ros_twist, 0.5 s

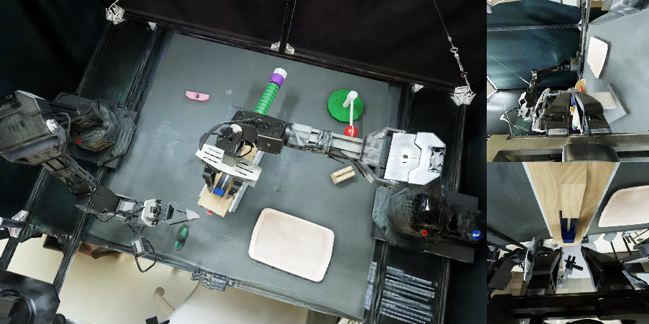R -98 50 162, -52 9 -85, -16 -99 -1, 36. L -171 94 143, 10 -99 0, -1 0 -100, 0. Camera -204 -40 936, 24 7 -97, 26 -97 0

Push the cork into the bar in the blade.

right_twist: {linear: {x: 0.036, y: -0.071, z: 0.062}, angular: {x: -0.13, y: -0.21, z: -0.13}}
right_gripper: {position: 0.038}
left_twist: {linear: {x: 0.001, y: 0.002, z: 0.000}, angular: {x: 0.00, y: -0.01, z: 0.01}}
left_gripper: {position: 0.000}
